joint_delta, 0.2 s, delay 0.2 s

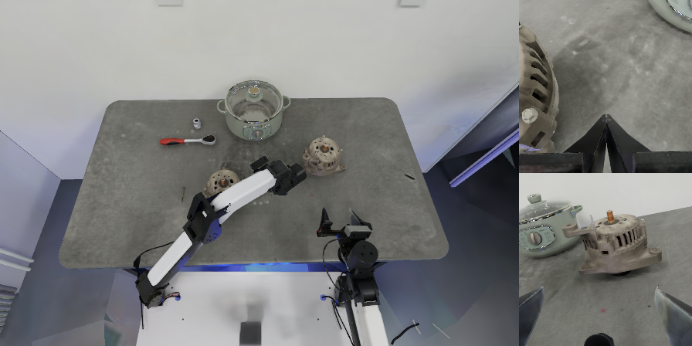R joints 5 0 6 -14 -3 14, 233 -275 155, 98 13 -17, 8 -97 -25, 88. L joints -54 143 136 -82 -47 -91, 390 -15 103, 57 42 -70, 61 -79 1, 0. Camera -107 -16 979, 50 -1 -86, 0 -100 1

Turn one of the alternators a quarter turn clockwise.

L484570525424452359500
